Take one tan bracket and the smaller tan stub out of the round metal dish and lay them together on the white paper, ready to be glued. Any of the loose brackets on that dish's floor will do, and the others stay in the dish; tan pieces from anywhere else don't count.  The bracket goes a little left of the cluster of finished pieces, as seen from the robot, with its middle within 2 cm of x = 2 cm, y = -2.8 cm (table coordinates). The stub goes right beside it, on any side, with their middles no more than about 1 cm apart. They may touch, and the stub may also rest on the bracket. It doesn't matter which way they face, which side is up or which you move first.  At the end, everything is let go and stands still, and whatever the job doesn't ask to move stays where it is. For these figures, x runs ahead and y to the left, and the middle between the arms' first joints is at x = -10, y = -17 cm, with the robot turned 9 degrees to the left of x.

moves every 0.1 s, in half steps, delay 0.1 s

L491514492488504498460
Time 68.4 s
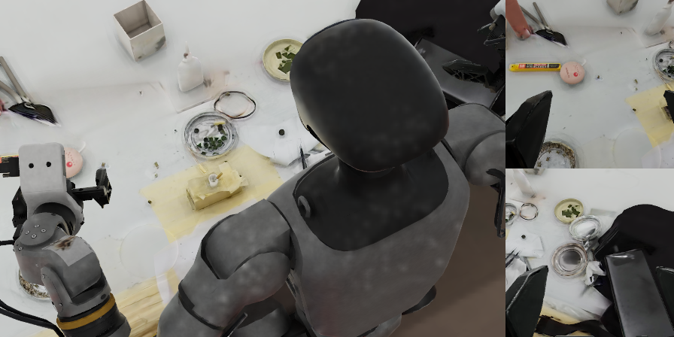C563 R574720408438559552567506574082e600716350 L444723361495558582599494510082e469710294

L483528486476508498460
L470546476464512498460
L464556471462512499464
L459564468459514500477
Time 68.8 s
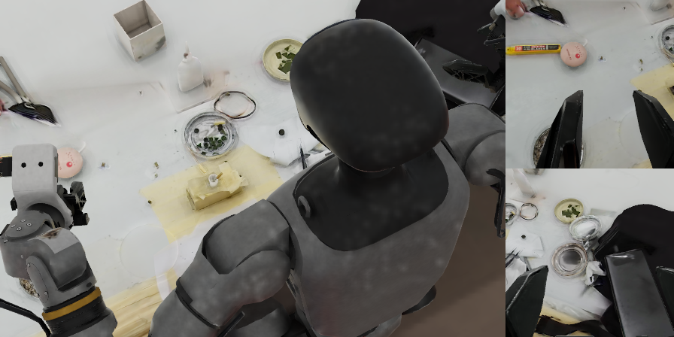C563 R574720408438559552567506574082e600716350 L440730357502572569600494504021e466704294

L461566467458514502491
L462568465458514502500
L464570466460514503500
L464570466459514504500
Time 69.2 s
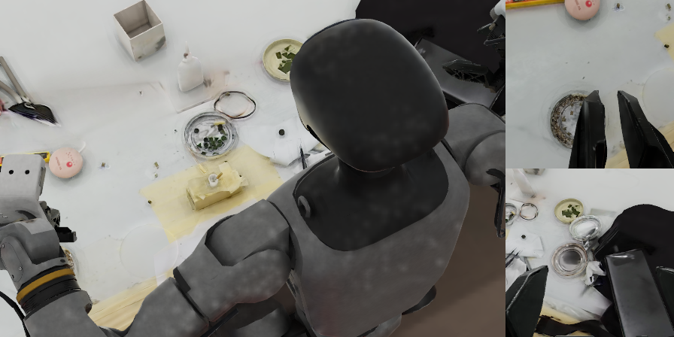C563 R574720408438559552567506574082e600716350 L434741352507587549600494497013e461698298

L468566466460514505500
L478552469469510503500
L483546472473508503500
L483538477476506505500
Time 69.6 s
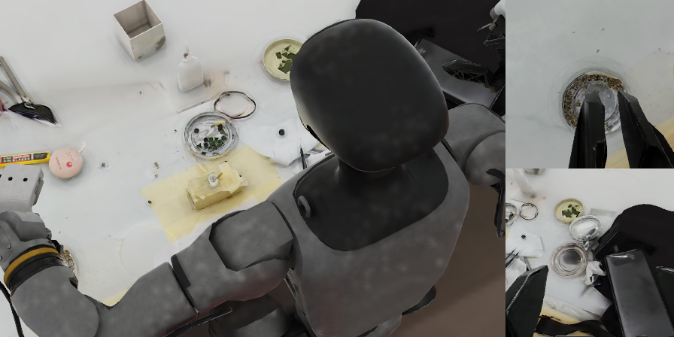C563 R574720408438559552567506574082e600716350 L430751348508595532599495490013e458697304

L482534483478506506500
L486528483482504504500
L487522486484504505500
L490514490489504503500
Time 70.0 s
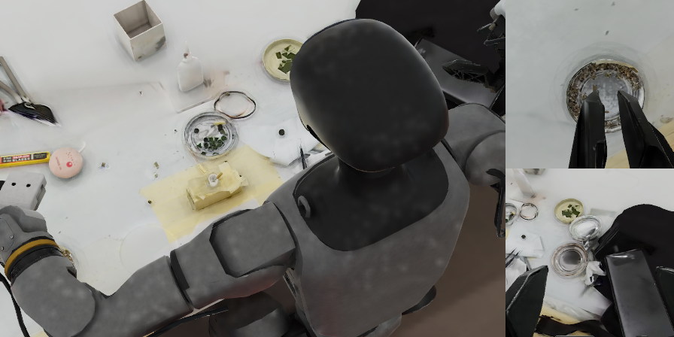C563 R574720408438559552567506574082e600716350 L428756346507597521599495487013e457699308

L490512494489504503500
L489512496488504505500
L489512496485504506500
L490512494485504506500
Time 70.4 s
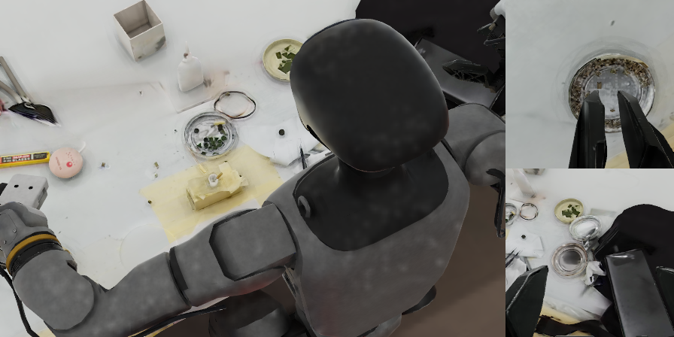C563 R574720408438559552567506574082e600716350 L428759346507599515599496484013e456700310

L490506494491502504500
L493500496
L494496499
L495496502
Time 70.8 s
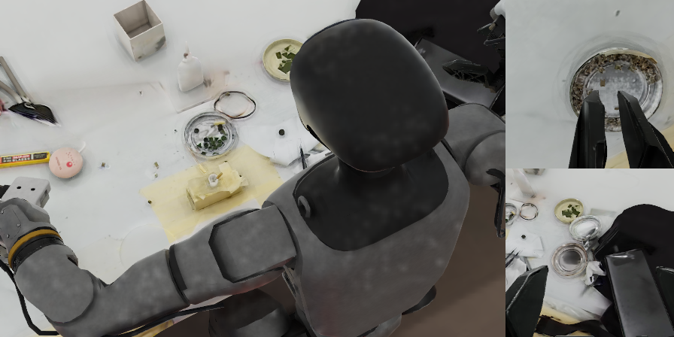C563 R574720408438559552567506574082e600716350 L427760345506599510598496483013e456701312

L495496502
L495496502
L495496502
L495494502
L495496502
L495496502
L495496502
L495494502
L495496502
L495496502
L495494502
L495494502
L495494502
L494494503
L494494503
L494494503
L496496503
L496496503
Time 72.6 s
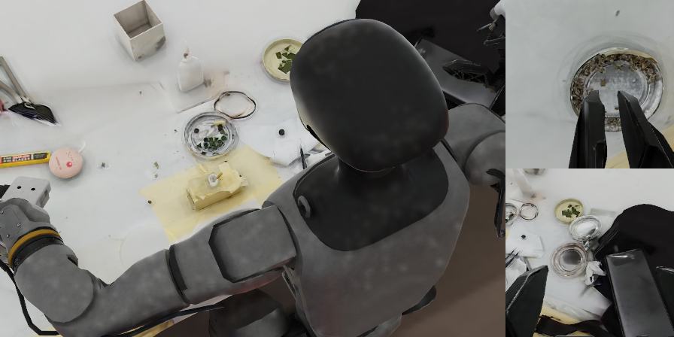C563 R574720408438559552567506574082e600716350 L427760345506599510598496483013e456701312

L497496501
L497496501
L496496503
L497502501
L497508501
L497508501
L497510501
L498512499
L500514500
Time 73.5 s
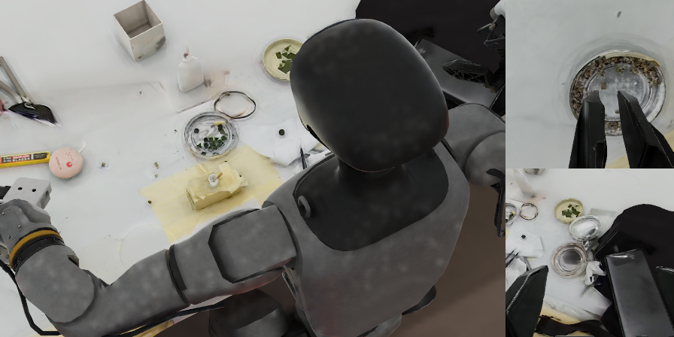C563 R574720408438559552567506574082e600716350 L427762345506599511598496483013e456702312

L501512498
L499508497
L498506499
L499504502
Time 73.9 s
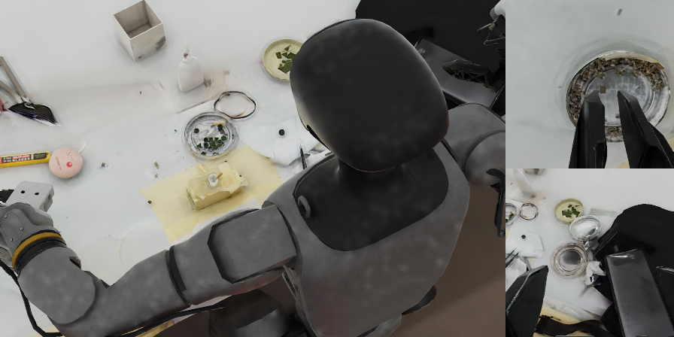C563 R574720408438559552567506574082e600716350 L428763345506599510598496483013e456703312

hold
L497502501
hold
L497504501
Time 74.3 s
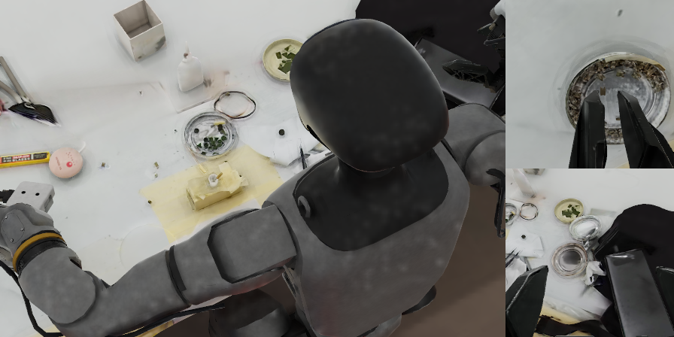C563 R574720408438559552567506574082e600716350 L428764345506599510598496483013e457703312

hold
L499502502
L499502502
L499502502
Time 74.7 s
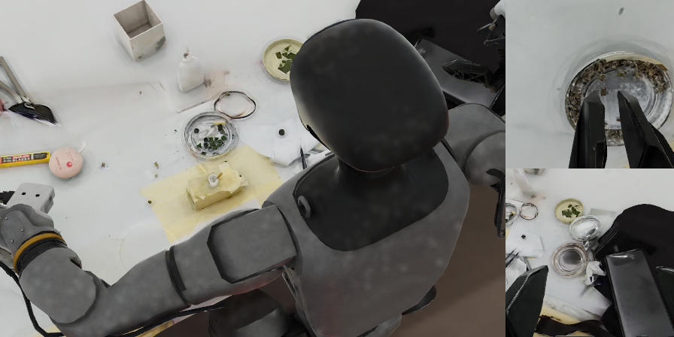C563 R574720408438559552567506574082e600716350 L427764345506599510599496483013e457704312

L499504502
L499504502
hold
L497502501
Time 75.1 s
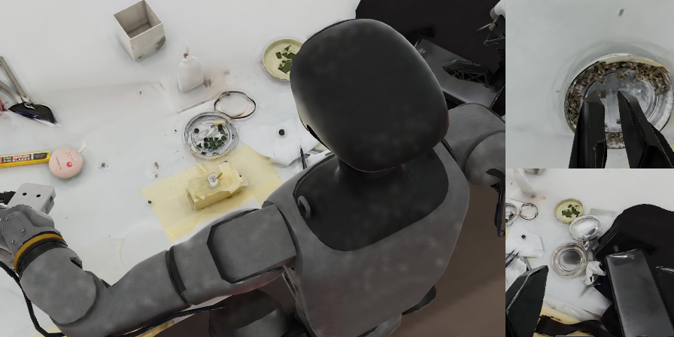C563 R574720408438559552567506574082e600716350 L428765345506599510598496483013e457704312

L497502501
L497502501
L498502503
L498502503
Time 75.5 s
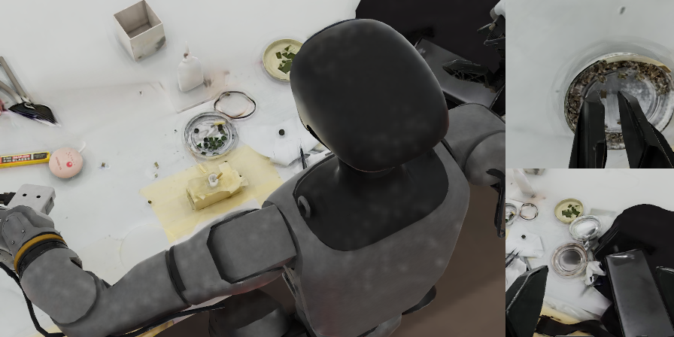C563 R574720408438559552567506574082e600716350 L427765345506599510598496483013e457704312

L499504502
L499504502
L499506502
L500500500
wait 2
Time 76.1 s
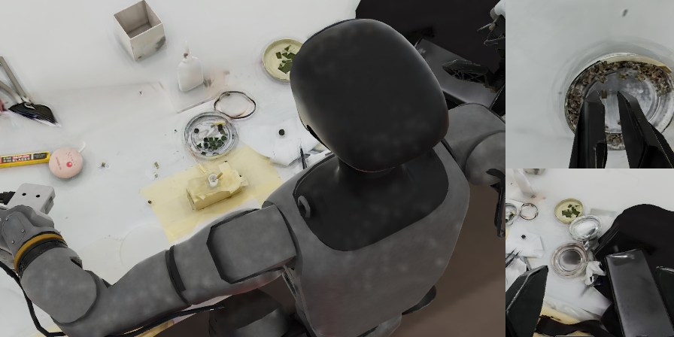C563 R574720408438559552567506574082e600716350 L427765345505599511598497483013e457704313

hold
hold
hold
hold
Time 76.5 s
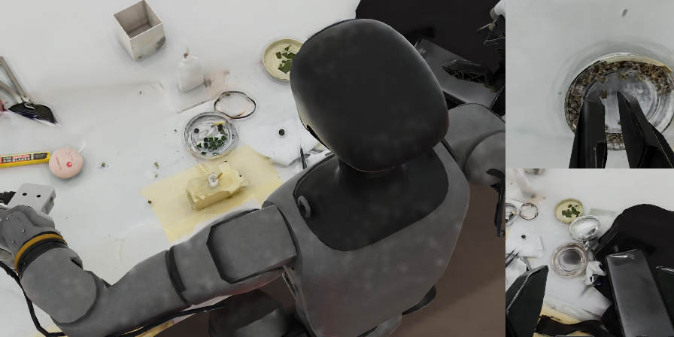C563 R574720408438559552567506574082e600716350 L427765345505599511598497483013e457704312

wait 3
L498500499500500500495
L498500499500500500495
L500500500500500500495
L500500500500500500495
hold
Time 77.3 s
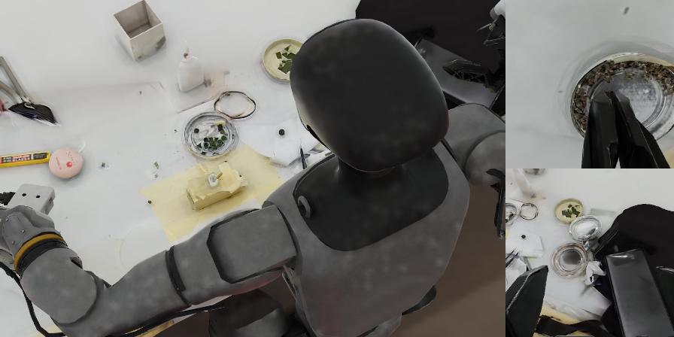C563 R574720408438559552567506574082e600716350 L427765345505599510598497483003e457704312

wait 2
L499494502500500500506
L499488502
L512476502
L520464505
L518470508
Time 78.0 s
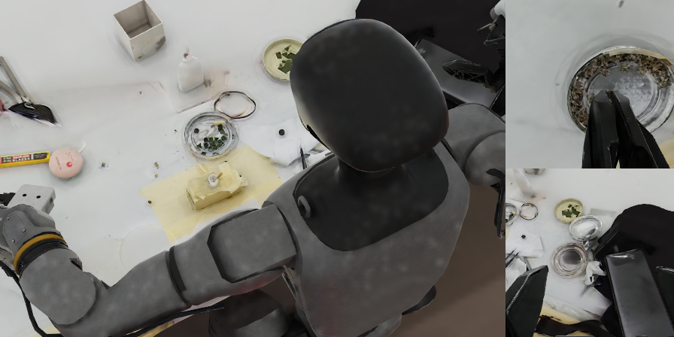C563 R574720408438559552567506574082e600716350 L429763343505600508599496483003e457703311

L508482514
L500492512
L498494508
L496494507
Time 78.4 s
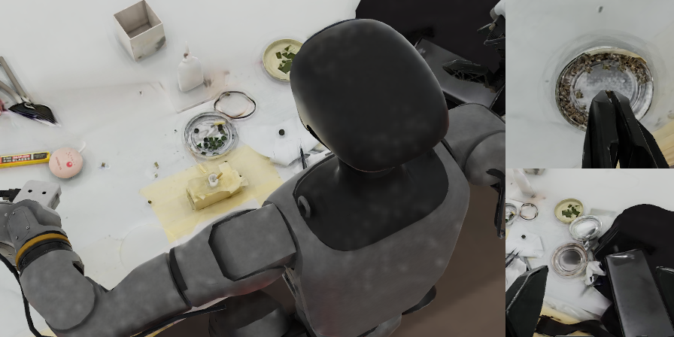C563 R574720408438559552567506574082e600716350 L430761344506599509599496483003e457701310

L496494507
L496494507
L496494507
L496494507
L496494507
L496494507
L497494505
L498496503
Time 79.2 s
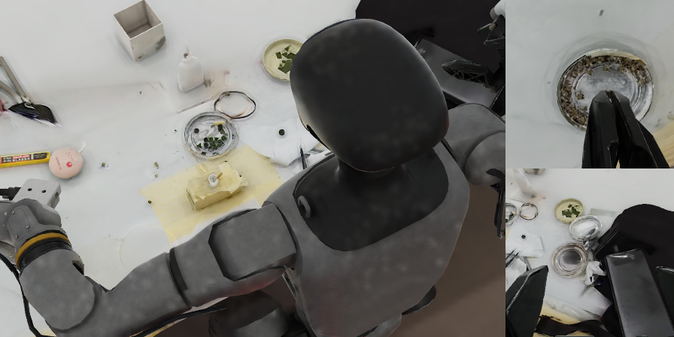C563 R574720408438559552567506574082e600716350 L430761344505599510599496483003e457701310

hold
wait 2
L519492506500512500500
L541484509500524500500
L564482513500532500500
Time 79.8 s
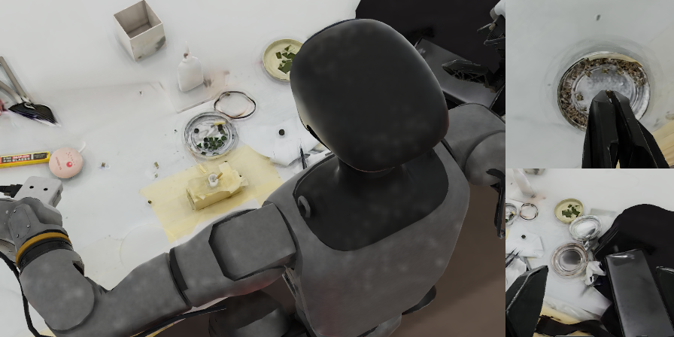C563 R574720408438559552567506574082e600716350 L433759345505599509597497477003e457700309

L577482518503536499500
L567486519503528499500
L567488519503528499500
L574492516502530501500
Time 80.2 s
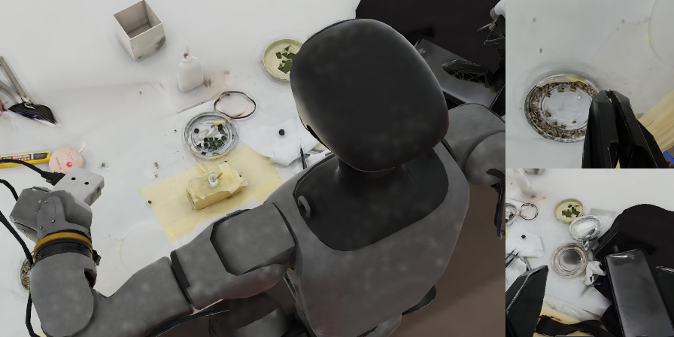C563 R574720408438559552567506574082e600716350 L444757348507599509591497459003e457697306

L566494509500528500500
L568496510500528500500
L572500511500530500500
L570504507498528499500
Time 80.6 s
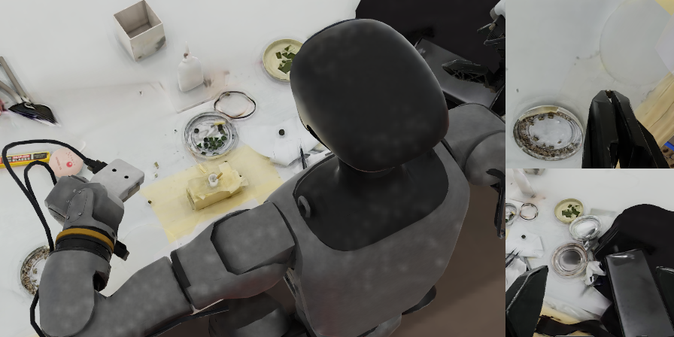C563 R574720408438559552567506574082e600716350 L456755351509599509582498443003e457697307

L570508505498528499500
L575512505497530501500
L569512504497528501500
L570518502497528501500
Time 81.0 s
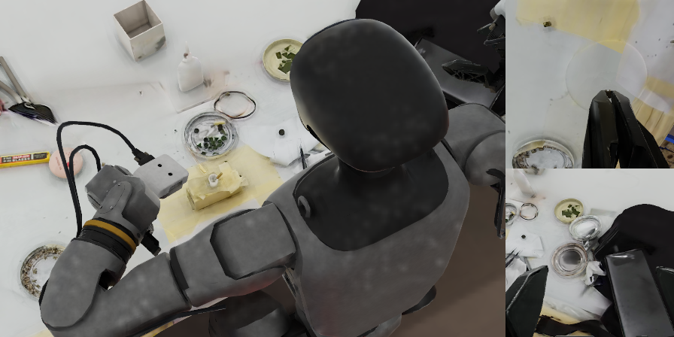C563 R574720408438559552567506574082e600716350 L468755354510599508571499429003e456700311

L573522500496530500500
L569520500496528500500
L558524496496526500500
L551526494496522500500
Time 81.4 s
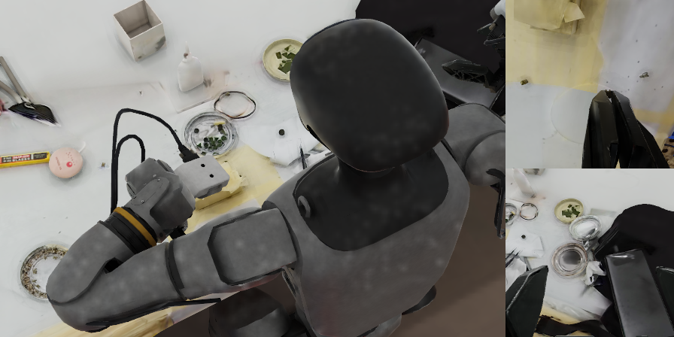C563 R574720408438559552567506574082e600716350 L479757355511599506559499419003e456705318

L547526499497520501500
L538522498497518501500
L531518497497514501500
L524514498498512499500
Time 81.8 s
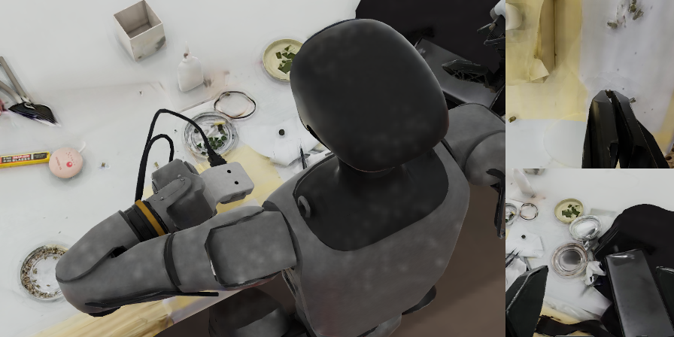C563 R574720408438559552567506574082e600716350 L485761355511599504550498413003e457709323

L522512498498512499500
L519512499500512500500
L520514502501514498500
L518516501501514498500
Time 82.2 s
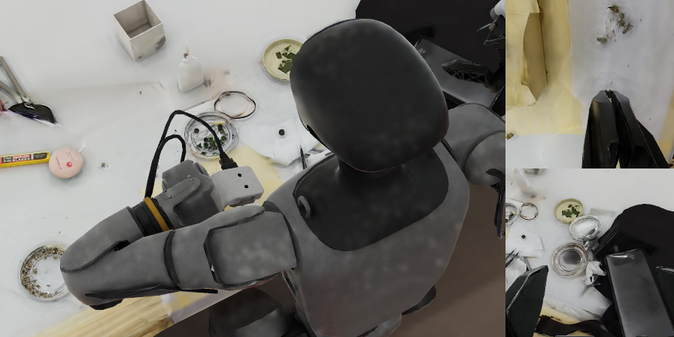C563 R574720408438559552567506574082e600716350 L488762355511599503545498411003e457710326

L520514502501514498500
L515510502500510500500
L512506500500506500500
L507504499
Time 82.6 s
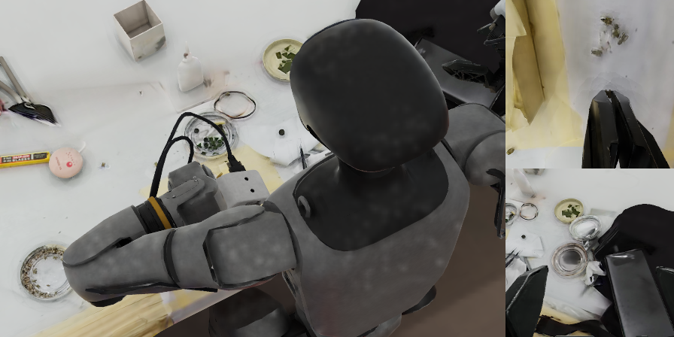C563 R574720408438559552567506574082e600716350 L489764356511599503541498409003e458711327

L507502499
L510502499
L510502499
L510502499
L509502500
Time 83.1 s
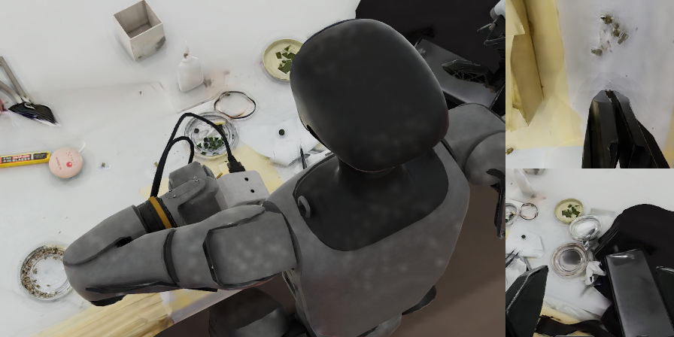C563 R574720408438559552567506574082e600716350 L489764356510599503542498409003e458711327

L509502500
L507502499
L504502500
L504502500
L505500498
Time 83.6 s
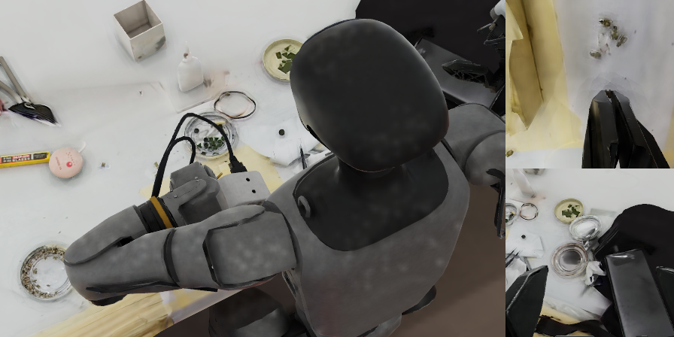C563 R574720408438559552567506574082e600716350 L489764356511599503540498409003e458711327

L503500499
L503502499
L504502500
L504502500
L503502499
L504502497
L504500500
L503500499
L504502497
L505502498
L505502498
L505502498
L506504497
L508506498
L511506497
L511506497
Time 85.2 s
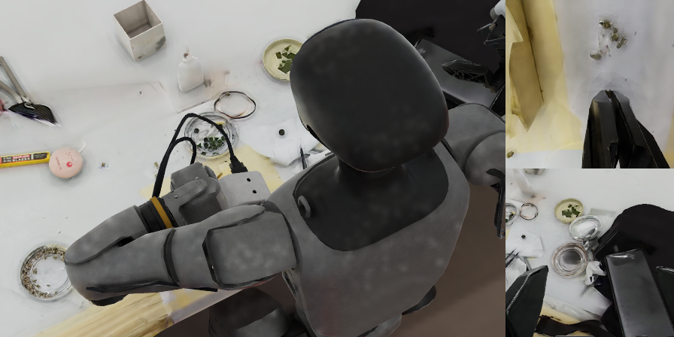C563 R574720408438559552567506574082e600716350 L490764356511599503540498409003e458711327

L506506497
L506506497
L505506498
L505506498
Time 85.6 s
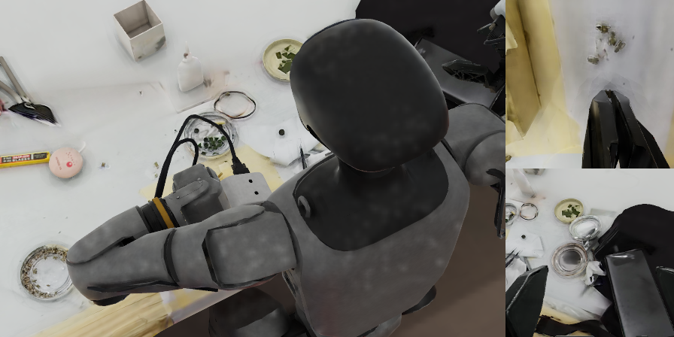C563 R574720408438559552567506574082e600716350 L490765356511599503541499409003e458712327

L505506498
L505506498
L505506498
L505506498
